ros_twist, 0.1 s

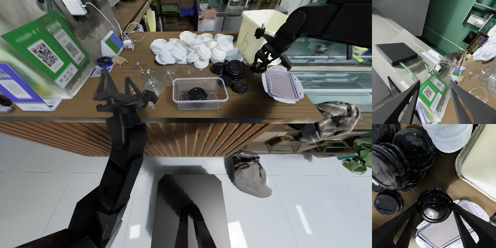R 688 -311 54, 17 11 -98, 59 -81 1, 73. L 471 214 157, 85 23 46, 52 -38 -77, 60. Base. Camera 219 27 338, 50 1 -87, 0 -100 -1

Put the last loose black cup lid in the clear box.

right_twist: {linear: {x: -0.001, y: -0.006, z: 0.003}, angular: {x: 0.00, y: 0.00, z: 0.00}}
right_gripper: {position: 0.072}
left_twist: {linear: {x: 0.000, y: 0.000, z: 0.000}, angular: {x: 0.00, y: 0.00, z: 0.00}}
left_gripper: {position: 0.060}
cmd_vel: {linear: {x: 0.000, y: 0.000}, angular: {z: 0.00}}
